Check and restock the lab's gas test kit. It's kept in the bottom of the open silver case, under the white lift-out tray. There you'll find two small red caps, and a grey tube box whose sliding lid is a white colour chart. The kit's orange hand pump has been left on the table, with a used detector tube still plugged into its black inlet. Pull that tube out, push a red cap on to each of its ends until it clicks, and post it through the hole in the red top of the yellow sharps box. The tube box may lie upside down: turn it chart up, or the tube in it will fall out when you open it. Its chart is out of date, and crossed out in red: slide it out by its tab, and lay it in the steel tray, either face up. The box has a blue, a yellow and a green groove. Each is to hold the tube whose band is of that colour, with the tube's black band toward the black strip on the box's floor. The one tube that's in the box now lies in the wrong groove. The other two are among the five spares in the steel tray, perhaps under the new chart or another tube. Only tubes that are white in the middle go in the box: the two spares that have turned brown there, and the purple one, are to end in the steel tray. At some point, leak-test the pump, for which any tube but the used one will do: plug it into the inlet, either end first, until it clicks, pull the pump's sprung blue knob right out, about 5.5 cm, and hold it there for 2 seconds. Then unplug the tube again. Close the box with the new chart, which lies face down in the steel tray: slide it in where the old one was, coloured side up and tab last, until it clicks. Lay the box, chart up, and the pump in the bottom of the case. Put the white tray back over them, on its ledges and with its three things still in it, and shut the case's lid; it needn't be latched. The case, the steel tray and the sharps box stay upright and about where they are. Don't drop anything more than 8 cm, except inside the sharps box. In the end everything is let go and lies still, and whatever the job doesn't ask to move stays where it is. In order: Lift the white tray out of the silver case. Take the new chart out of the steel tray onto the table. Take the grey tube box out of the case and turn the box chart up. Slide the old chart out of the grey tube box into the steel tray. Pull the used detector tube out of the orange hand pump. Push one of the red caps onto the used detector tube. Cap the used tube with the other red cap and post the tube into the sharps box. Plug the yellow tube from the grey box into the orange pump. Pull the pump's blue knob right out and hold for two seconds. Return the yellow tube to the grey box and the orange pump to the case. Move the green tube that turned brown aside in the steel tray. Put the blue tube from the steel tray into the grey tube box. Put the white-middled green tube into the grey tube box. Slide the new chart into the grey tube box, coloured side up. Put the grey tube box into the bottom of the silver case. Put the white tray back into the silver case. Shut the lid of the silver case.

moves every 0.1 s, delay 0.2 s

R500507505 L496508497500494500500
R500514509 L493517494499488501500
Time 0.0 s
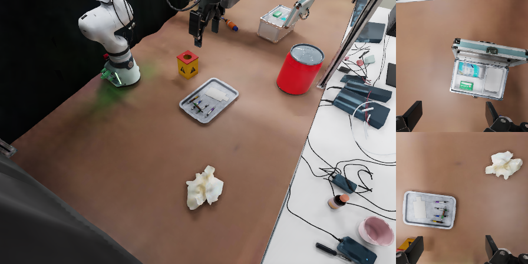C556 R509595402497600500444498417087e419546475 L657600623507600498444502417087e559548697

R499533522500502499500 L483537486499476501500
R498545531500503499500 L477551481498466502500
R497556537499503499500 L471561477498461502500
R499556537499503499500 L473562477498459501500
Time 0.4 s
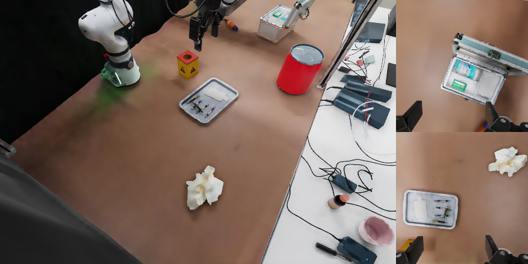C556 R508607410497600500443498418087e415545479 L651613618504600499475500403087e558548697

R498557537 L473560478499459501500
R498557538500503498500 L472561476500459502500
R498557538500503498500 L475559477500460502500
R498556538500503498500 L477557479500462501500
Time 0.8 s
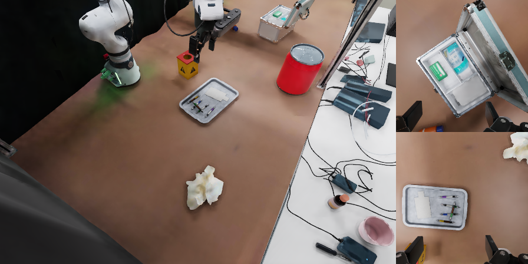C556 R507630425497600500440498420087e409543486 L640639608501600500537499407087e558548694

R499556537500503499500 L484539486500474500500
R499556537499503499500 L489524491500484500500
R498556537499503499500 L498506497500492499500
R499556537500503498500 L499502499
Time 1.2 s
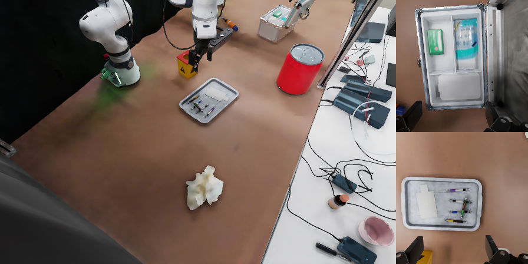C556 R506654441498600500436499423087e407543489 L632657601500600500571500430087e561551689

R499554534500503499500
R500551533500502499500
R501535523
R500522513500501499500
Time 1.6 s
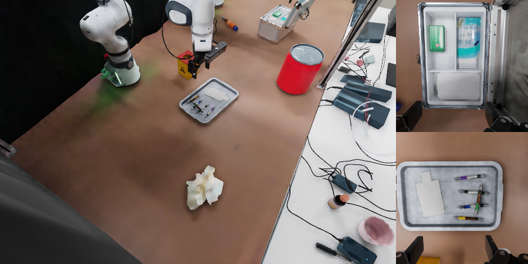C556 R505676456499600500434499425087e411543488 L632658601500600500572500431087e561551689

R500506503
R500502502
hold
hold
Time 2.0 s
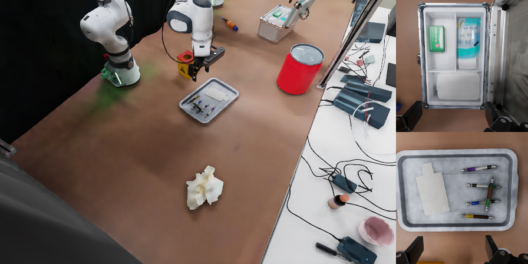C556 R505682459500600500433500426087e415544487 L632658601501600500572500431087e561551689

hold
R506504501 L501507503500500500460
R512509501500498500500 L502515504500500500460
R526522501500494500500 L504532508500500501460
R537531501500492500500 L506543510500501501460
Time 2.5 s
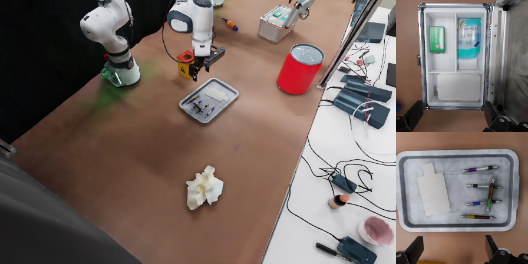C556 R507683460500600500434500425087e419545485 L632660602501600500573500431075e562551688

R543535501500491500500 L511547513499501500460
R542533501500491500500 L513543515499500499463
R529522500499494500500 L511529513500500500472
R518514500499497501500 L509519508500500500482
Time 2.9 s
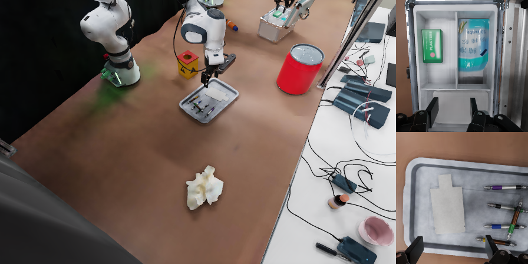C556 R523696461500600501444501417087e434551477 L636678608500600500573500431038e566554686

R506504498 L506511502500500500491
R502501499 L503511501
R499501498 L501512500
L501511499
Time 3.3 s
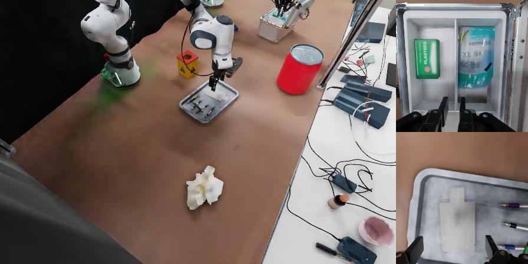C556 R528700461500600500446500416087e441555474 L638684610500600501573500431019e569556685

L501505500
L501502500
L501500500500500500480
L501500499500500500480
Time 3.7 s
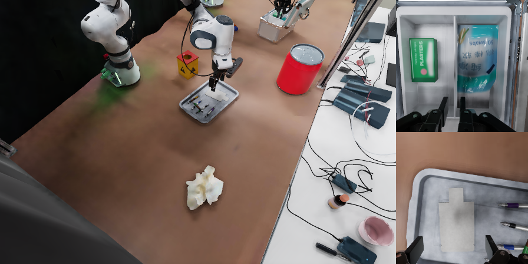C556 R527700461500600500446500416087e441555474 L638687610500600500573500431019e571557684

L501500499500500500482
L500500499500500500492
hold
hold
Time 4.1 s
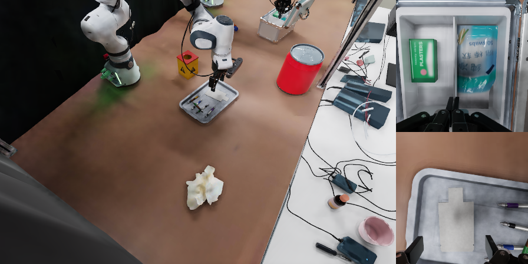C556 R527700461499600500446499416087e441555474 L638687610501600500573500431002e571557685

R500507500500500499492 L500495500
R501514500500500499492 L500489500
R501525500500500500494 L500479500
R501529500 L499472500
R502522500 L500465506
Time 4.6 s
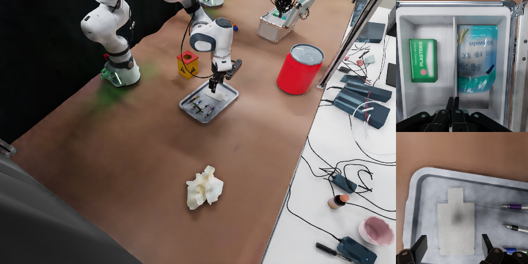C556 R527705461500600500447500415079e444557473 L639683610501600501573500431002e569555686

R502513499 L501461511
R501507499 L507464530
R501509500 L511470543
R501511500 L518475550
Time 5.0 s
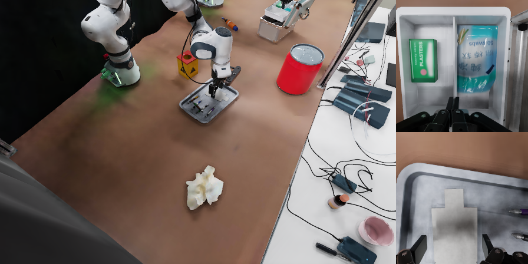C556 R527712461500600500447499415079e449561471 L640668615501600501573500431002e564551691

R501510500 L522474545
R501504499 L526473539
L531474537
L537474532
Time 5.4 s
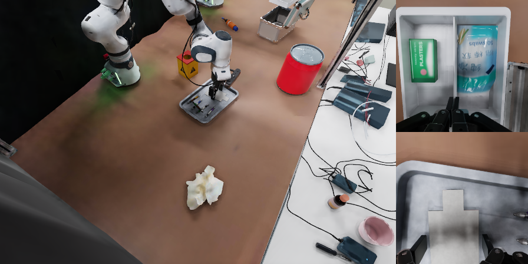C556 R527716461500600500447500415079e451563470 L650658635501600501573500431002e559548699

L540474528
R499500500500500500460 L545476522
R499500500500500500460 L548479518
R499500500500500500460 L550480513
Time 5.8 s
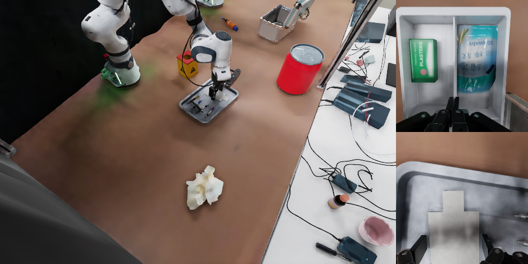C556 R528716461500600500447500415077e451563470 L666647648501600501573500431002e564549700

R498500501501500500460 L551480511
R500500501501500500460 L545500509
R500499501501500500460 L539521508
L520546502
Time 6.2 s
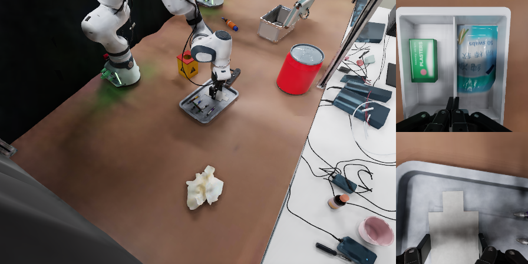C556 R528716461500600500447500415068e450563470 L687641654501600501573500431002e576555698

L508553499
L498554498
L499554499
L500556499
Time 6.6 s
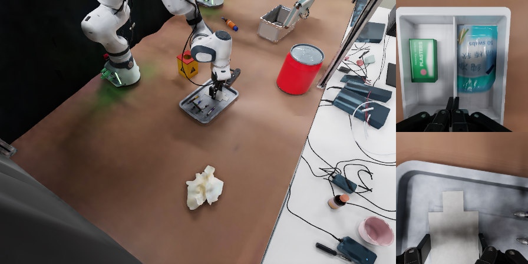C556 R528715461500600500447500415068e450563470 L692663655500600501573501431002e585562695

L500556499
L501555499
L501554500
L501546500
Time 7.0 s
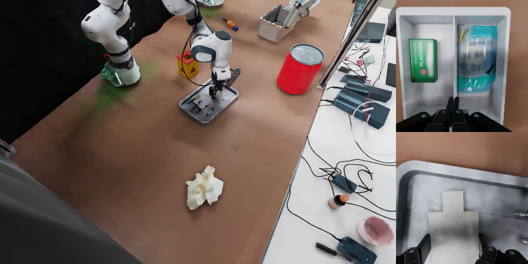C556 R528715461500600500447500415068e450563470 L692686655500600501572501431002e591568693

L501538499
L501522499
L501515499
L501510500
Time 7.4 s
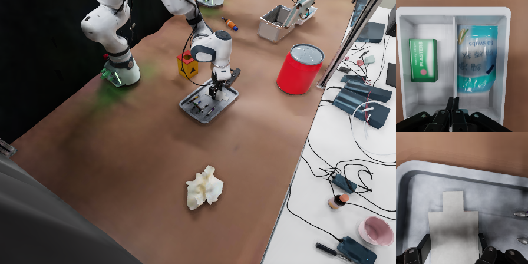C556 R528715461500600500447500415068e450563470 L692703655500600501573500431002e596575691

L500511500
L501506500
L501501499
L501500499499501500518
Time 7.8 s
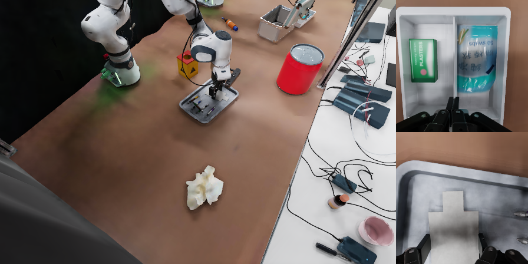C556 R528715461500600500447500415068e450563470 L692707655500600501573500431002e598577690

L500500499499501500518
L500500500499500500516
L500500501500500500507
hold
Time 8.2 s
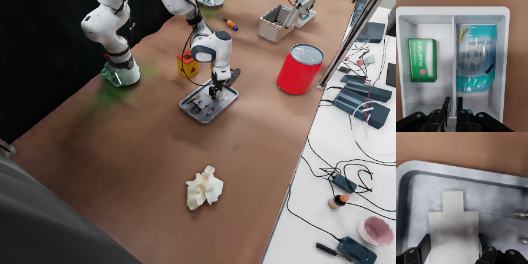C556 R528715461500600500447500415068e450562470 L692707655500600500572500431020e598577690

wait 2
R500492500 L499491500
R500484500 L500482500
R503472507 L497460499500501501500
R505466516 L494445499500503501500
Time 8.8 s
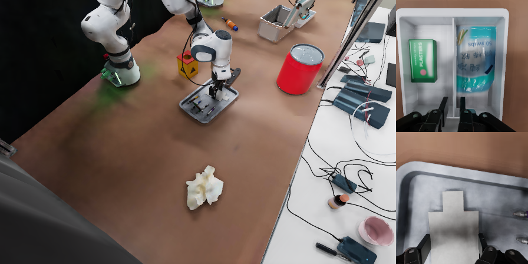C556 R528712461500600500447500415068e448561471 L692704654501600500572499431019e596574691

R515476538 L477443490500515501540
R522488552 L461451483500526500540
R528499561 L445472475500534500540
R528497556 L441483475500539500540
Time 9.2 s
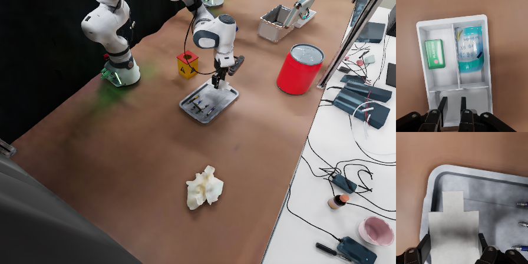C556 R533702475500600501447501415068e445557476 L684682650500600500555500417030e586564694

R526501551 L439490474500541500540
R525508551 L440489473500541499539
R516525530 L439487473500541499530
R508534508 L439487473499541500521
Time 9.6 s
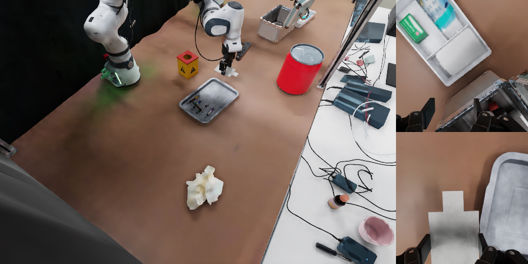C556 R544702499500600501447501415068e452562482 L659676638500600500497500400066e571553696

R502528493 L443489475499539500513
R502517498 L446489476499537500500
R501508501 L462493484500525500500
R501510500 L476495490500515500500
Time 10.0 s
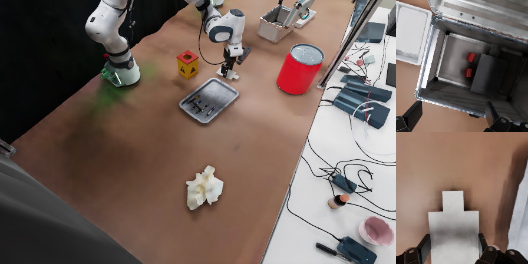C556 R545713501499600501447501415068e459568483 L635671627500600500441500419087e559548698

R501509498 L494499498500507500500
R502504499 L498500499
R501500499499500499515
R501500499499500499515
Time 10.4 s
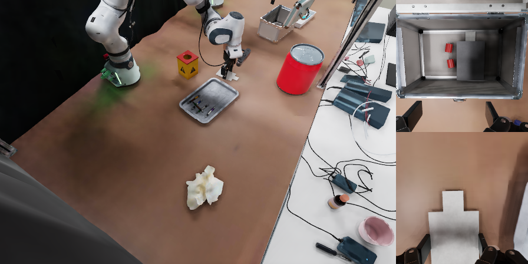C556 R545715501499600501447501415068e461569483 L629670624500600500431500428087e554546698

R500501499499500500515
R500501500499500500510
hold
hold
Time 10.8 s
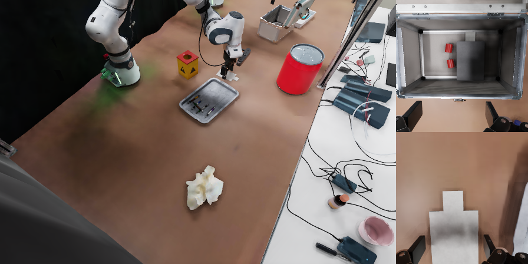C556 R545715501500600500447500415083e460569484 L629670624500600500431500428087e554546698

hold
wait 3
L498507496
L496515491
L493533481
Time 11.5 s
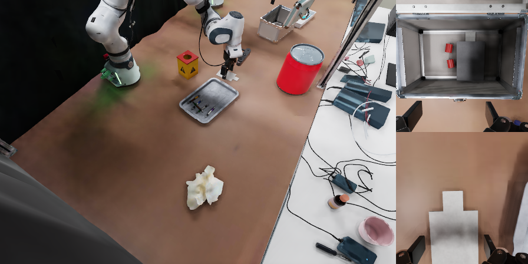C556 R545715501500600500447500415083e461569484 L629670624500600500431500428087e555547697

L492545475
L495552482
L501550493
L504537501
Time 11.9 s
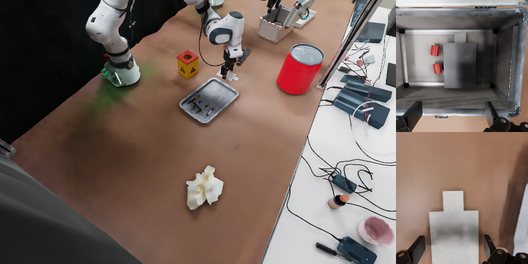C556 R545715501500600500447500415083e461569484 L624687616499600499431499428087e563551692

L502526500
L500511498
L502503500
hold
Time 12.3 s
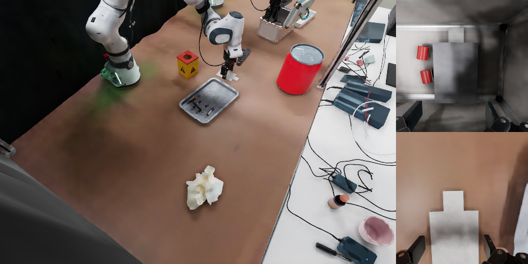C556 R545715501500600500447500415083e461569484 L625698616500600499431499428087e570555688

hold
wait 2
L501507499
L501514499
L501518498
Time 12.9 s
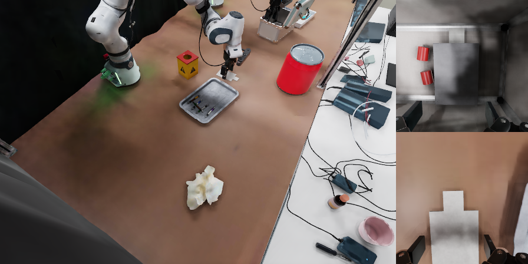C556 R545715501500600500447500415083e461569484 L626699617500600500431500428087e571556687

L501517498
L501514499
L501513499
L501513499
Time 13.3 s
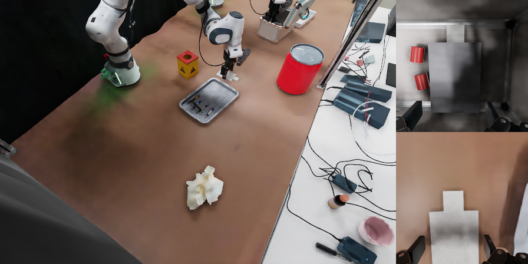C556 R545715501500600500447500415083e461569484 L626706616500600500431500428087e574559685

L501511499
L500506499
L501502499
L501500499500499500460
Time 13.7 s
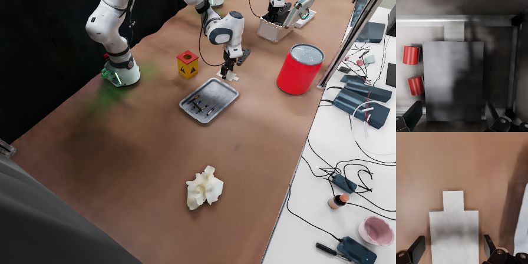C556 R545715501500600500447500415083e461569484 L626710616500600500431500428087e576561683

L501501500500499500460
L500501500500500500460
L500501500500500500460
L500501500500500500460
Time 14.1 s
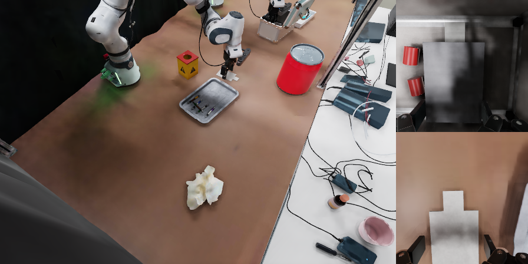C556 R545715501500600500447500415083e461569484 L626710616500600500431500427076e577561683

L500501500500500500460
R500490499 L500492500
R500481498 L500482500
R507461504504516500500 L500459500
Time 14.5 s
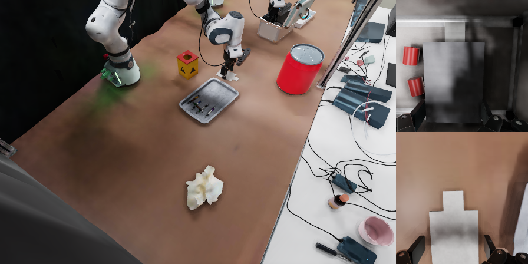C556 R546715501500600500447500415083e459568484 L626710616500600500431500427076e575559684

R514450512507531499500 L499443501
R520444518512539500500 L498435502
R521446520515544502500 L497438502
R522450519520542503500 L496438499498500502490
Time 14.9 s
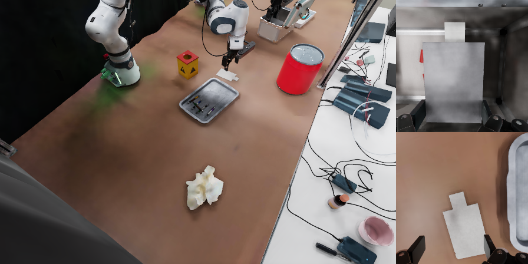C556 R552696505503600508418507443083e454563484 L627689616501600500431500427076e566553690

R522452517522539504500 L496435497496501502490
R519455518526536506500 L484455483482502505490
R518457517529533507500 L474479473471503508490
R511475510518518504500 L480500482477502506490
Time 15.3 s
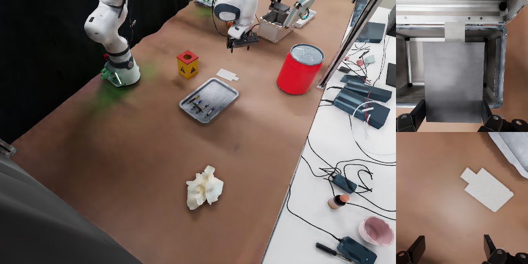C556 R561675512509593536400508504083e449559483 L624664612497599490430491429076e554547697

R509477509520514504500 L484498483480502505490
R506487510514510504500 L487490481484502503490
R512476508521514504500 L482493479478502505490
R507486505513510504500 L486497487483502503490
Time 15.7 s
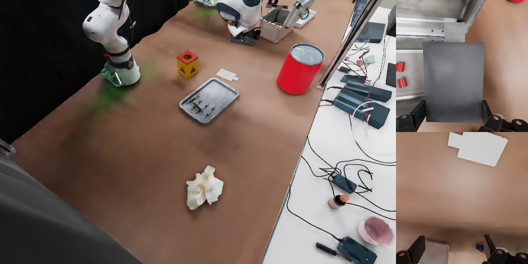C556 R566665516515580558404496529083e448559479 L617664603488590458430462439076e549545699

R509479510522510504500 L481493476477502504490
R505488506515507504500 L485494482483501502490
R510480505524509504500 L478493474476502504490
R506487505515507504500 L486495482483502503490
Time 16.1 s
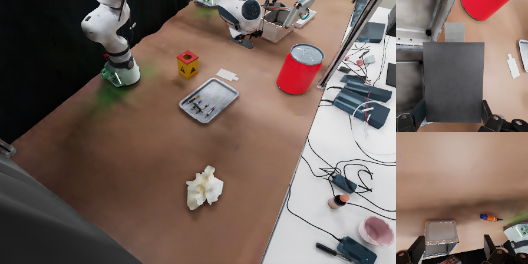C556 R569658519519564575411480540083e449560475 L610662595483575436432444453076e548545699

R510480508523507506500 L477491468474502503490
R512475509531509511500 L466488456468502503490
R516468511539508512500 L455485443463501503490
R514473505537506512500 L458492447470501502490
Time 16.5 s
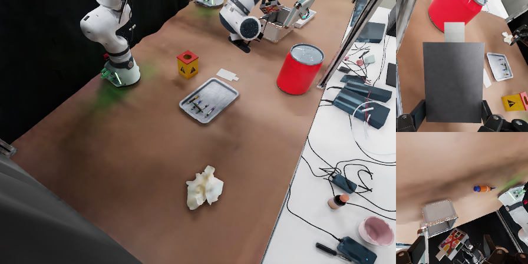C556 R572648523523537590420454539083e452565468 L599658582476545414434428480076e553547696

R511478509527503509500 L459486445476501500490
R509484508518502506500 L459486445479500499490
R504492504507501503500 L459488448485500497490
R502497500 L463488450488500497490
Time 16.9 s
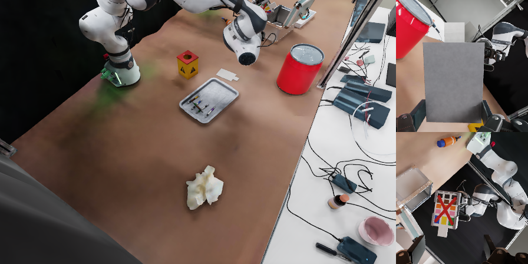C556 R576640525525501597431430519083e457574460 L580655559474511404435425509076e562552687

L476490464493499498490
L484494477495499498490
L496496493
L500495497
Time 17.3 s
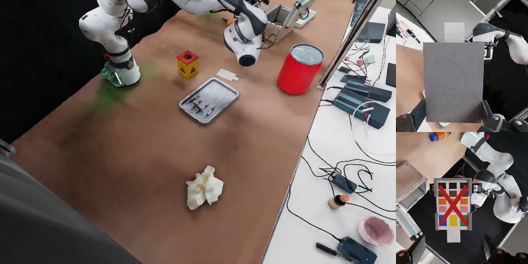C556 R577639525525500597431429518083e458575460 L568652544474501403432429517076e565557679

L501497499
L501497499
L501497500
L501497500
L500497500
L500498500
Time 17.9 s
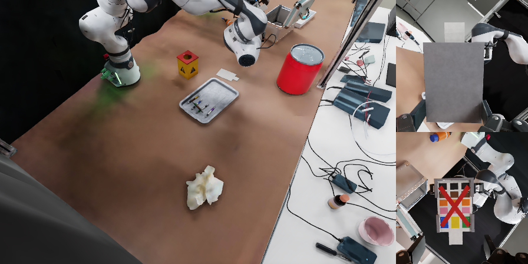C556 R577639525525500597431430518083e458574460 L569652543474500403432429518076e565557678

hold
hold
hold
hold
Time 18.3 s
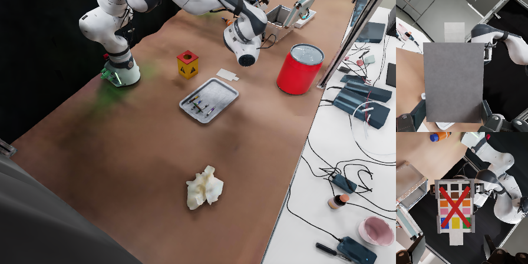C556 R577639525526500597431430518083e458574460 L569651543475500403432429518076e565557679

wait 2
R502500509
R505500518
R509502532501499499500
R512502537
R511502529
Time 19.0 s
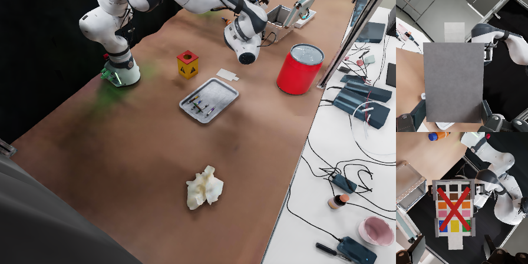C556 R578639532525500597431430518083e459575462 L569651543475500403432429518076e565557679

R508500518
R505498511
R504500512
R503501509
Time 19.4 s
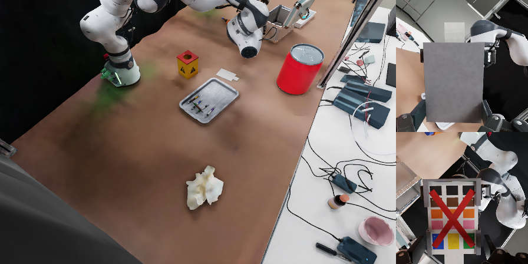C556 R581639542524499597430430517083e462577465 L569651543475500403432429518076e565557679

R503500503
R502499497501500500460
R501499498501499500460
R500500500500499500460
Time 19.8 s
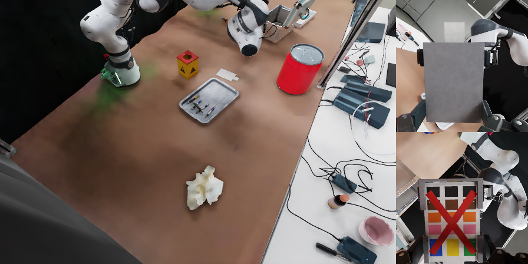C556 R582640544525499597431430517081e463577466 L569651543475500403432429518076e565557679

R500499500500499500460
R500499500500499500460
R500500500500500500460
hold
